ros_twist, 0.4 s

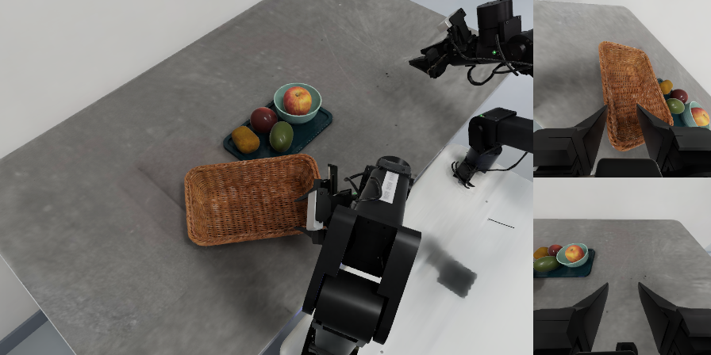R 229 -349 178, 82 -3 -58, -3 -100 1, 48. L 195 134 112, 73 22 -65, 57 -71 41, 46. Camera -29 486 814, 38 -44 -81, -75 -66 0

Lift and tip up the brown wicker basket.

right_twist: {linear: {x: 0.000, y: 0.000, z: 0.000}, angular: {x: 0.00, y: 0.00, z: 0.00}}
right_gripper: {position: 0.048}
left_twist: {linear: {x: -0.033, y: 0.034, z: 0.005}, angular: {x: -0.10, y: -0.11, z: 0.30}}
left_gripper: {position: 0.046}
